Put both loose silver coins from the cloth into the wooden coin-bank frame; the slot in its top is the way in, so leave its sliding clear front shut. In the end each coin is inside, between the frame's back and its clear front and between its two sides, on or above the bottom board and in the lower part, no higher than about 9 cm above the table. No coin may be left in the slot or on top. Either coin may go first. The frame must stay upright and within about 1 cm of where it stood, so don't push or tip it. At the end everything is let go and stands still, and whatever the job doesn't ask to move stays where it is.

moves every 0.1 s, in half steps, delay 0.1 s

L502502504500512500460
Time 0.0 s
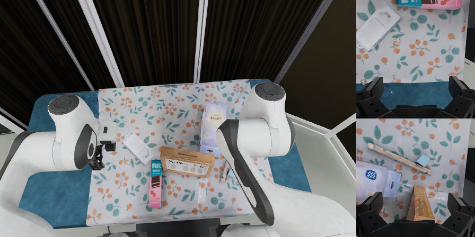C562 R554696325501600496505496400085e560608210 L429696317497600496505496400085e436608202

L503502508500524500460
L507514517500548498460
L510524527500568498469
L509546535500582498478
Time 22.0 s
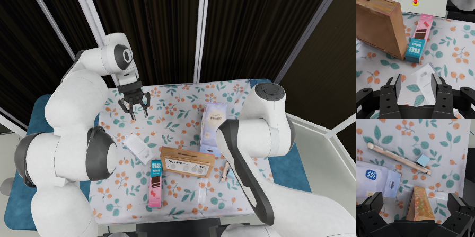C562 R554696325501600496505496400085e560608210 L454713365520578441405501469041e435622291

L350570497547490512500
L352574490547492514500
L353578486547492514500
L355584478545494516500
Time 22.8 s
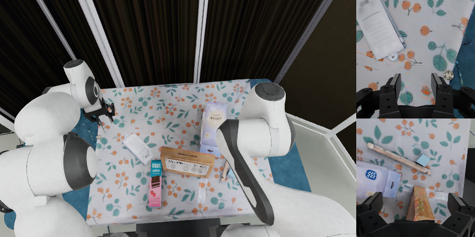C562 R554696325501600496505496400085e560608210 L409738370508598481406501466041e427615282

L405592458533498515500
L433580464525498510500
L452574472519498508500
L470556479514496505500
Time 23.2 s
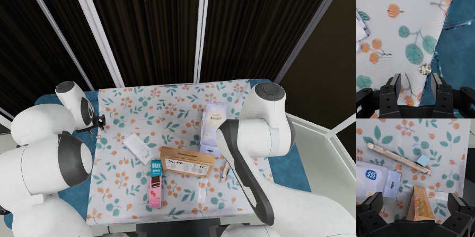C562 R554696325501600496505496400085e560608210 L396752367502600494405500467041e424615283

L479542486512494505500
L485524489508494503500
L489510489508494501500e487498493
L489504489506494501500
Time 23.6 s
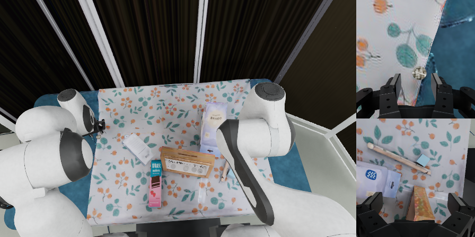C562 R554696325501600496505496400085e560608210 L394758366500600497405499468041e423618285

L489500489506494501500
L491500489506494501500
L493500489506494501500
L495500490506494501500
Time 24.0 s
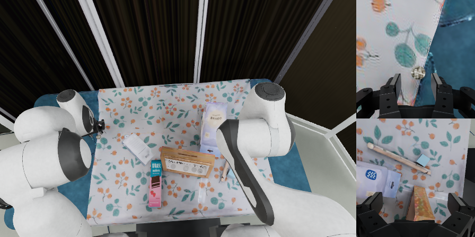C562 R554696325501600496505496400085e560608210 L393758366500600498405499468041e422618285

L497498488
L501496490
L504492494
L504490498
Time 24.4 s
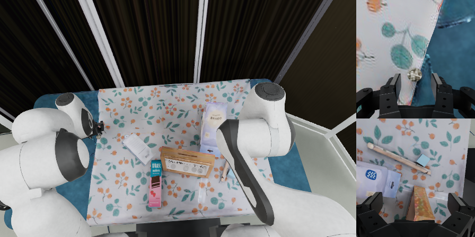C562 R554696325501600496505496400085e560608210 L392759364500600500406500466041e421617285

L504492500
L502496500
hold
hold
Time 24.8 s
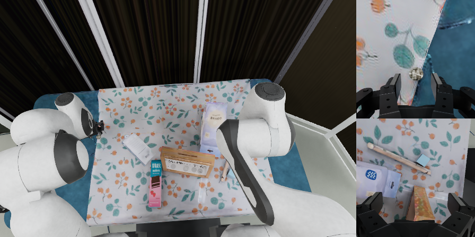C562 R554696325501600496505496400085e560608210 L393758364500600501406500465041e421617284

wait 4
L498518502
L498530502
L498540504
L496538506
L495538508
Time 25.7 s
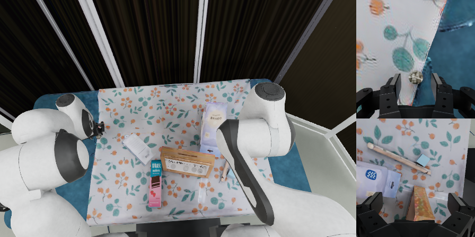C562 R554696325501600496505496400085e560608210 L393760363500600500406500465041e421617285

L497534510
L497532512
L497528514
L497526514
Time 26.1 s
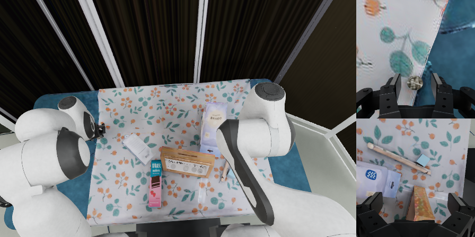C562 R554696325501600496505496400085e560608210 L393764363500600499406499465041e421619287

L497528514
L495526516
L495524516
L495520516
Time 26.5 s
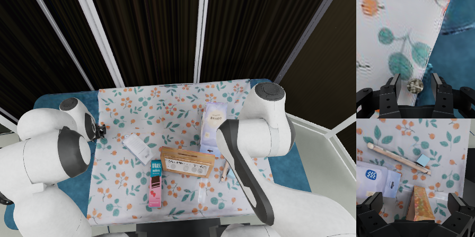C562 R554696325501600496505496400085e560608210 L393766363499600499406499465041e421620288

L495518518
L495514518
L495514518
L495512518
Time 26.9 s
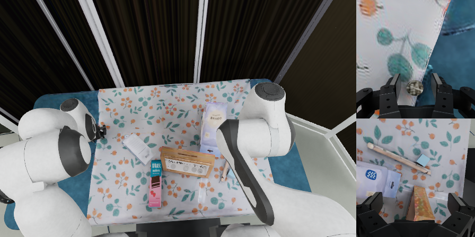C562 R554696325501600496505496400085e560608210 L393767362499600499406499465041e420620289

L495512518
L497512516
L497510512
L499506506
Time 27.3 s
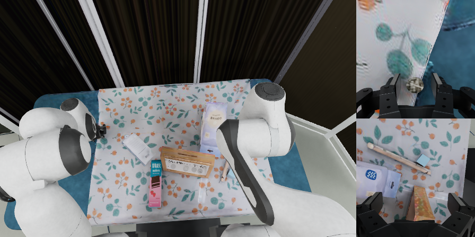C562 R554696325501600496505496400085e560608210 L392768364499600500406499465041e420621290

hold
hold
hold
hold
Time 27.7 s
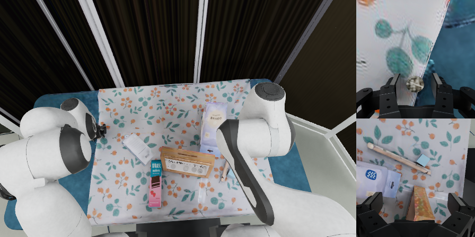C562 R554696325501600496505496400085e560608210 L392769365500600500406500465041e420622290

hold
hold
hold
hold
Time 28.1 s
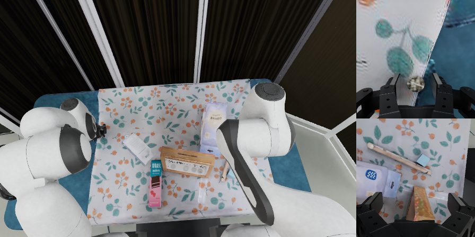C562 R554696325501600496505496400085e560608210 L392769365500600500406500465041e420622290

hold
hold
L500498498500500500460
L500498498500500500460
L502498498500500500463
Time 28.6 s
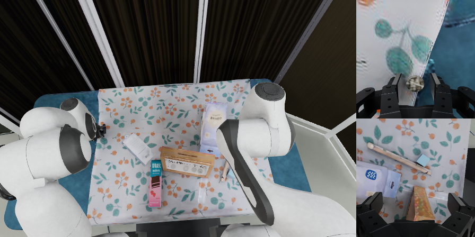C562 R554696325501600496505496400085e560608210 L392768365500600500406500465033e420622290

L506500499498502500472
L508502499498502500478
L506502499498500500478
L504502496498500500478
